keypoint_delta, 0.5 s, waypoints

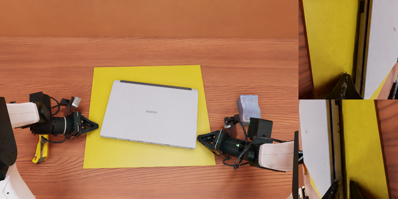R 171 736 238, -75 52 41, 51 85 -14, 8. L -195 739 287, 81 55 20, 56 -83 1, 0. Camera 753, -1 88 47, 100 1 0

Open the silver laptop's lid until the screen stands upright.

R489508500498501493492494492 L511509501505495495506495493
